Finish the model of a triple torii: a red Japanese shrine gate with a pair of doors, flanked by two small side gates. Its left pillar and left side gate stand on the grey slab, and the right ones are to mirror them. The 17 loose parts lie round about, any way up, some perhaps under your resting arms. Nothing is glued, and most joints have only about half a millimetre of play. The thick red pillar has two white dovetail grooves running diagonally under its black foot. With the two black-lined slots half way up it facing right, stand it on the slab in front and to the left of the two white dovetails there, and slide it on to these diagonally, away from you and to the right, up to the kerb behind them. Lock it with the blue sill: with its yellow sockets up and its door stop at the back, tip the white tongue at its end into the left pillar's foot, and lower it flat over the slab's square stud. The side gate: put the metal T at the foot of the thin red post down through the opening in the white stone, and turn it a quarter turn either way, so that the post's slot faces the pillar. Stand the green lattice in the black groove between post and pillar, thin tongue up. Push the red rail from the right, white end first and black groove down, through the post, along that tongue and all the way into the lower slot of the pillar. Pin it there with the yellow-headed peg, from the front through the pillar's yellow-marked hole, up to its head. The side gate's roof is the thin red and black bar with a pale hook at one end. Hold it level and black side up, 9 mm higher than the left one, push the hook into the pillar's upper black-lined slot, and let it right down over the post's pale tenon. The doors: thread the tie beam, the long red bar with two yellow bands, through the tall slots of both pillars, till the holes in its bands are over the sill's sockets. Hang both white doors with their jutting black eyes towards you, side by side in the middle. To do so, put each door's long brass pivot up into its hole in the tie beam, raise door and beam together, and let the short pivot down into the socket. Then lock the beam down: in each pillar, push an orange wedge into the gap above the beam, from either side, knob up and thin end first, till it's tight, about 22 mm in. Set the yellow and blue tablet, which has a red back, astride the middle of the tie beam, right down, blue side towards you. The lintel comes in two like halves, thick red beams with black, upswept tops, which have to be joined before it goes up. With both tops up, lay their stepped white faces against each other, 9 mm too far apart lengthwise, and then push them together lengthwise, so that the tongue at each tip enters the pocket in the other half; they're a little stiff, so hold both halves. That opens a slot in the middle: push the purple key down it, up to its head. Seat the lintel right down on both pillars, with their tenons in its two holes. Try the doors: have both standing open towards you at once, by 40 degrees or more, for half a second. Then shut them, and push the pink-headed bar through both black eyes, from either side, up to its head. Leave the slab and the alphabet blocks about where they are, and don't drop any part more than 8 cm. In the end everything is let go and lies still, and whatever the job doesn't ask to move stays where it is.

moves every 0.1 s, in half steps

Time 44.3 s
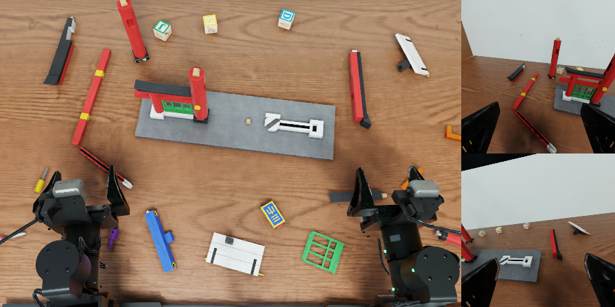C571 R567675303493506600599510506093 L439679304490514598599495511093

R496482500485502500460 L504478500486498497460
R490464502470504500460 L511458500470496496460
R486428502465508500460 L512422502465492495460
R491400504471512499460 L506392504473488494460
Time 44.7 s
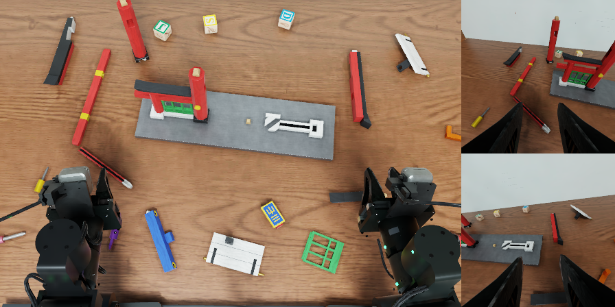C571 R564674302493530595599510504032 L442678303492537592599496510032

R496402506471516499460 L500394504473484494460
R499408507471516499478 L501400506471482493478
R496410506470516500500 L503400507471484493500
R494410507470516502500 L504400509473484492500
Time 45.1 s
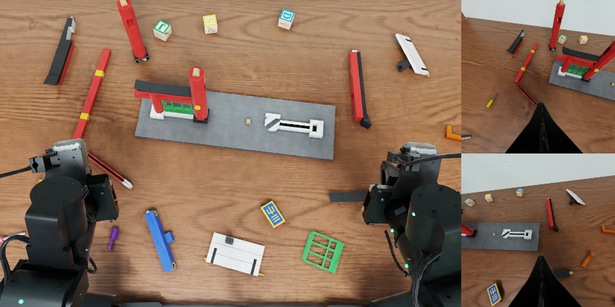C571 R563665301499555583600506497000 L444667302489561579599498516000

R491408510473516503500 L505400511475484491500
R489410511473514503500 L507402512475484491500
R487412510473514503500 L510406513473486492500
R485412511473512503500 L512408512473486492500
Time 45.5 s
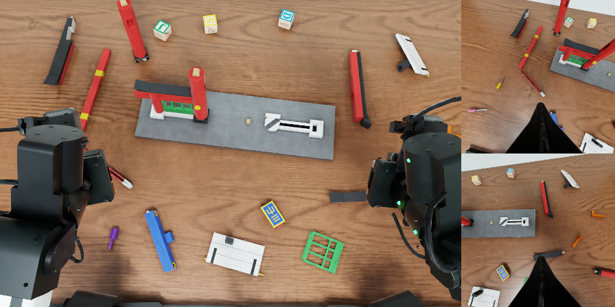C571 R561654301505575566600502490000 L445655301487579560598500521000

R484414509473512503500 L514408513475488491500
R482416510471512504500 L516408513476488489500
R485434511488508507500 L514432513489492489500
R485458515503504507500 L513456514503494492500
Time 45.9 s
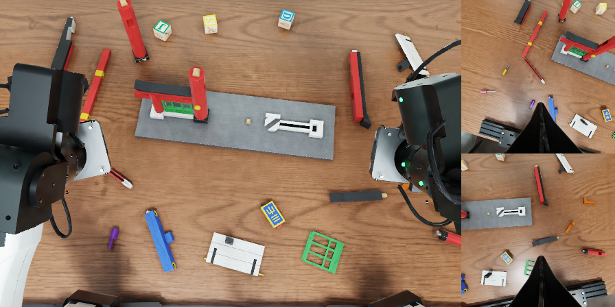C571 R560645302510586550599498485000 L447645302486589544597503526000

R490478502507502506500 L507478506507496495500
R492482501506502504500 L506482504507498495500
R492482501506500504500 L505484507506498498500
R494482502506500504500 L505484507506500498500
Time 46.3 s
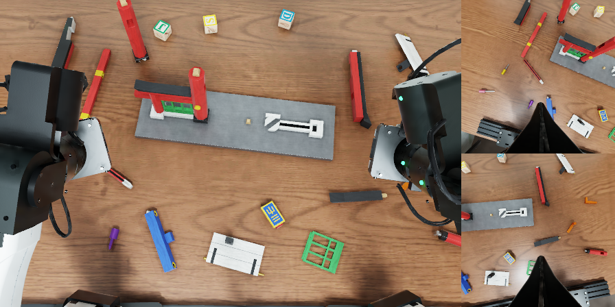C571 R559644302509585551599499484000 L447644302486588545596501527000

R496486502 L504488505
R496492500 L501492502
R497496499 L501496502
hold
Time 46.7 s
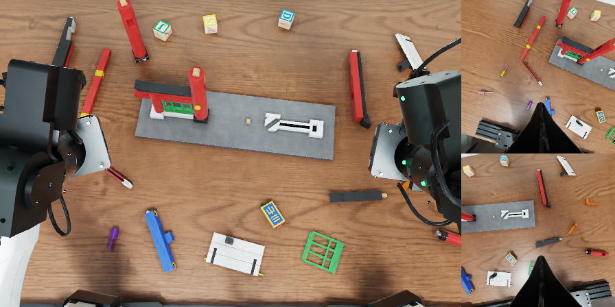C571 R559643302508585552599501484000 L447642303487588546596500527000

hold
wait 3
L499510529503498501540
L498522557505498502540
L498524551503498503540
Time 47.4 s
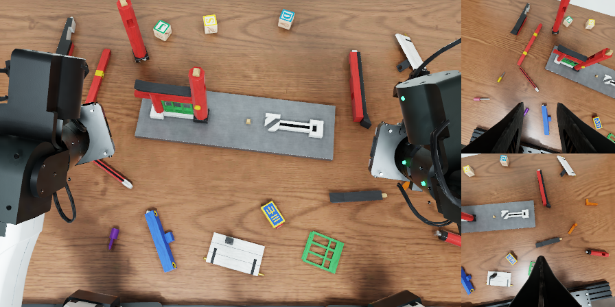C571 R558643302508585552599501484000 L448642309488586550596498527044

L496538547498498505523
L494542557501496506513
L494548572501496506500
L489546550497496508500
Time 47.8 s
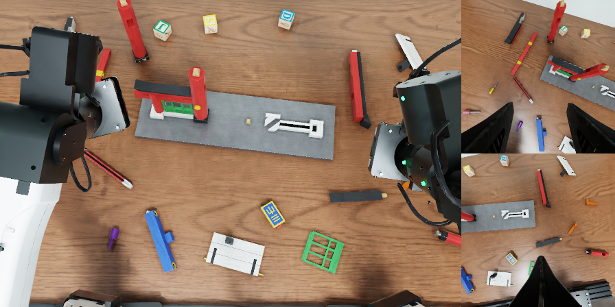C571 R558643302508585552599501484000 L450646319488584553596496527062

L486546549497494508500
L483542557501494508500
L483550572502494510500
L483550551496494511500
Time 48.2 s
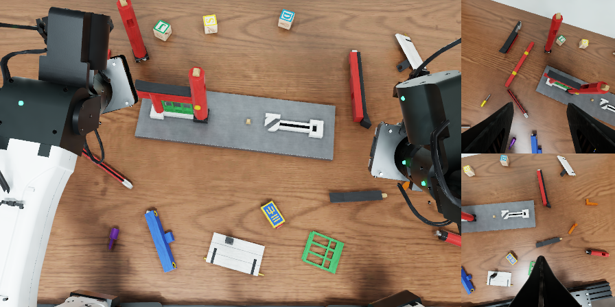C571 R558643302508585552599501484000 L451650331487581557596496528062

L484550548496494511500
L483544557500494511500
L482550571502494510500
L482546549498494510500
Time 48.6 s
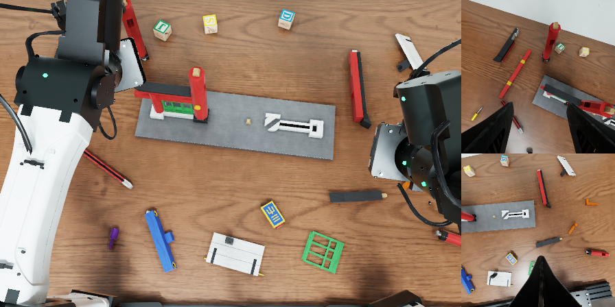C571 R558643302508585553599501484000 L452655342486580559596496529062

L480544550498494510500
L482538560502494510500
L482542575505494511500
L481530558502496510500
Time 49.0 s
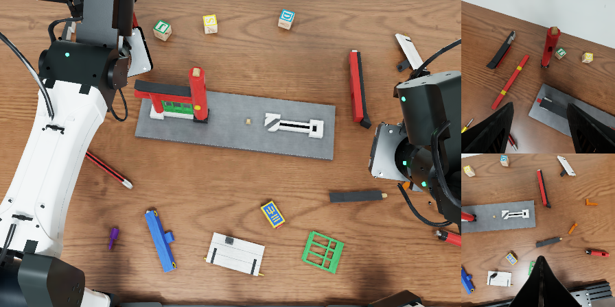C571 R558643302508585553599501484000 L452663352484579559595497530062

L481522558504496509500
L482514569510494509500
L483520583510494509500
L481526558504494509500
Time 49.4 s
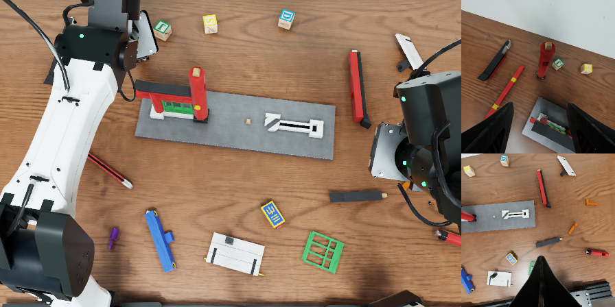C571 R558643302508585553599501484000 L453666363483577562595497531062

L479526559504494509500
L480518561507494510500
L480514565508494509500
L479520553504494509500
